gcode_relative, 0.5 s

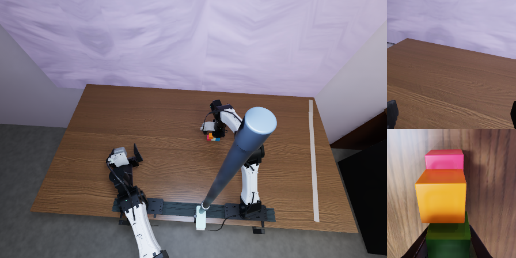R 404 -112 50, 1 0 -100, 100 0 1, 25. L 223 336 206, 95 29 -11, 29 -95 7, 96. Camera -100 18 1009, 49 1 -87, 5 -100 2

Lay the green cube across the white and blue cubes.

T1 G91 G1 X-1.6 Y-0.2 Z-4.9 A-0.2 B0.7 C-0.3 S0.0
T2 G91 G1 X0.0 Y0.0 Z0.0 A0.0 B0.0 C0.0 S96.2
